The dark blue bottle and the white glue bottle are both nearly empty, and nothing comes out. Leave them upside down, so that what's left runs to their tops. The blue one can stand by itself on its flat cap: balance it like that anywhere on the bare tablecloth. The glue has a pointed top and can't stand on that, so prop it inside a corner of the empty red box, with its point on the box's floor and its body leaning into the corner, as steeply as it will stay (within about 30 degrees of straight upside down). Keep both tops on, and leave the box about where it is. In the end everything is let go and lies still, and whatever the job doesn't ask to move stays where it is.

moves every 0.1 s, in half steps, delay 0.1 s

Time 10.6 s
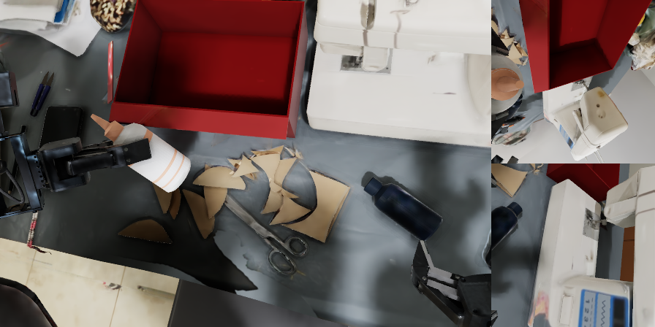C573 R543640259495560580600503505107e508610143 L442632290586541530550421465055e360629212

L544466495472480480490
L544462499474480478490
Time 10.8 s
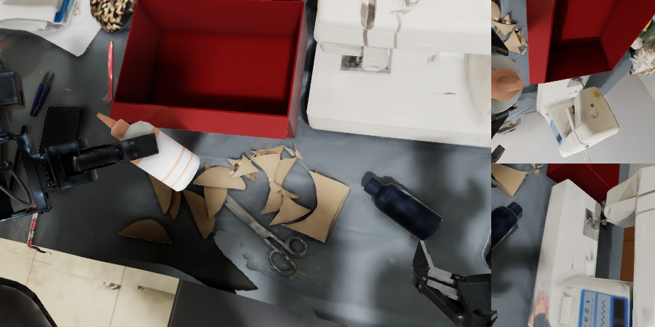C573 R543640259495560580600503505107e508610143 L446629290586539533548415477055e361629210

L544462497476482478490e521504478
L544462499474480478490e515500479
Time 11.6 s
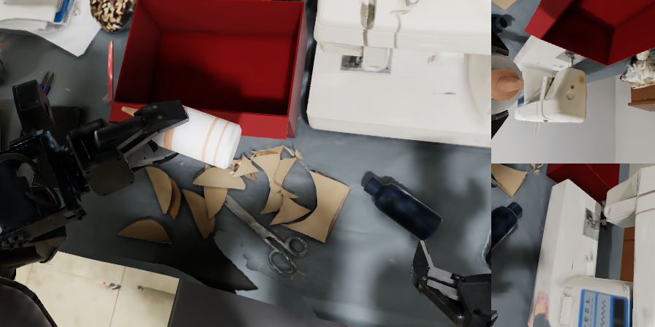C573 R543640259495560580600503505107e508610143 L462616291583530546523405522055e374631201

L536462498481484481490e537504490
L528468497485490484490e505504505
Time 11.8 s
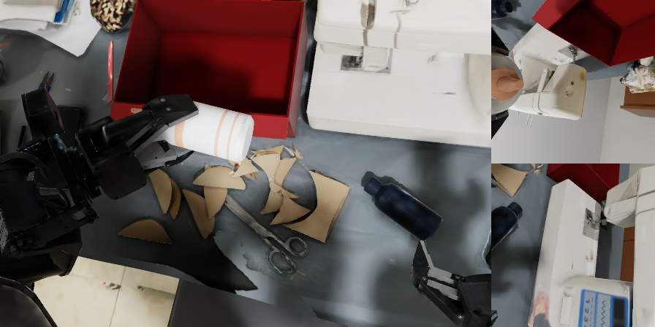C573 R543640259495560580600503505107e508610143 L466613292582529550514406532055e381632199

L515482495495496493490
L508486497
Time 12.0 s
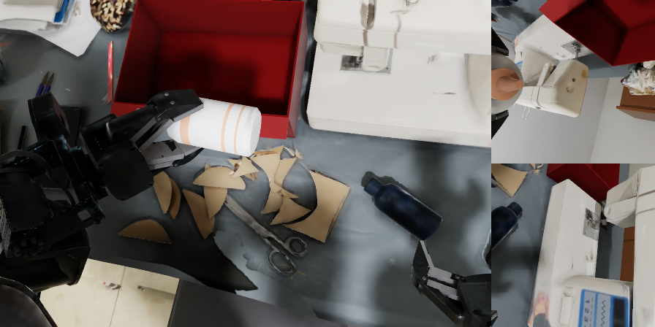C573 R543640259495560580600503505107e508610143 L468611291581528551510407536055e381632199

L500492500
L500494500
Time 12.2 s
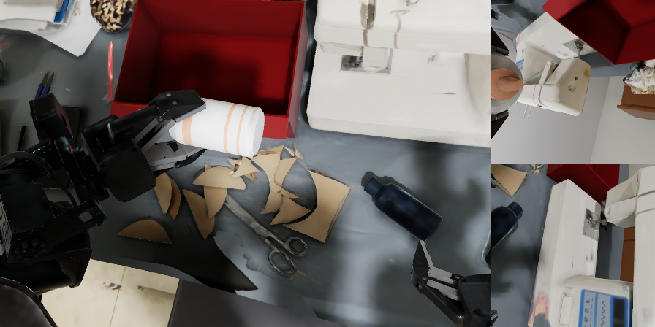C573 R543640259495560580600503505107e508610143 L469611291581528551509407536055e381632199

L500494500
L500494500
L498496500
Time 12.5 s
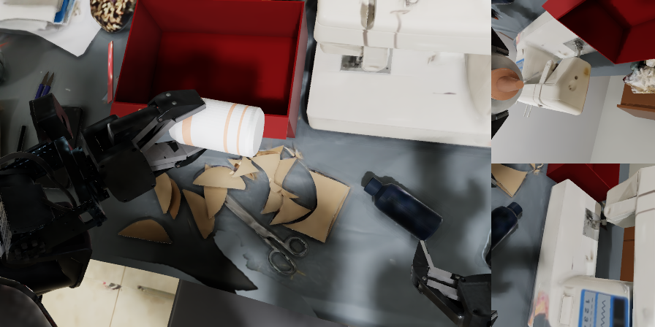C573 R543640259495560580600503505107e508610143 L469610291581528551509407536055e381632199

hold
hold
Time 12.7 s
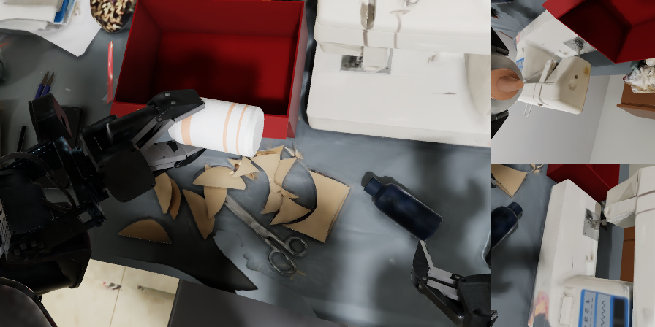C573 R543640259495560580600503505107e508610143 L469610291581527551509407536055e381632199

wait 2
R497498505502500502500e500500500
R485492517507500505500e500504502
R469484534513500508500e501508506
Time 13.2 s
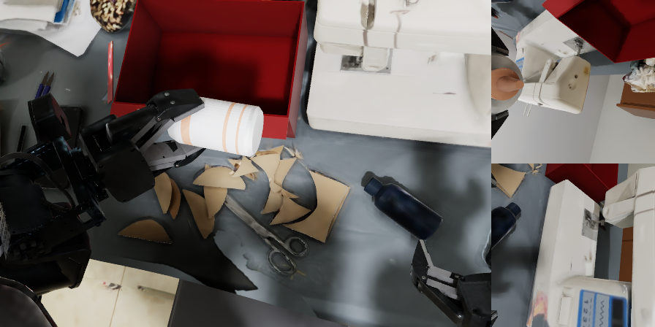C573 R543639260494558581600503505107e508610143 L469610291581527551508407536055e381632199

R454472550520498513500e502512510
R441460561526498520500e502516514
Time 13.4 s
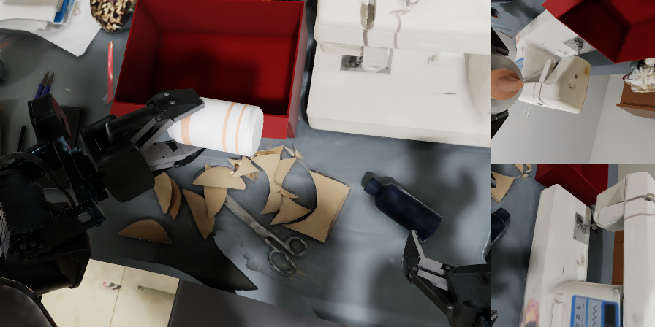C573 R539637264492554584600507505107e508610143 L469610291581527551508407536055e381632199

R434448568531502525500e503518516
R428436569533504529500e501520518
